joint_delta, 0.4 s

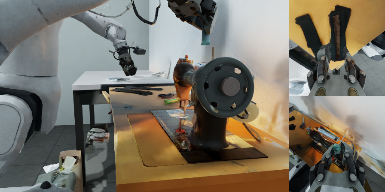R joints -84 -53 106 -123 -33 -20 63, 454 -267 284, 74 48 -47, 55 -83 1, 20. L joints 112 -5 -94 -92 28 -38 -31, 347 476 101, 28 -27 -92, -69 -72 0, 36. Camera 215 -792 222, 16 97 -19, 99 -17 0

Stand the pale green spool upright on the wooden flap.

R267410554395433374407489 L500500500500500500500499
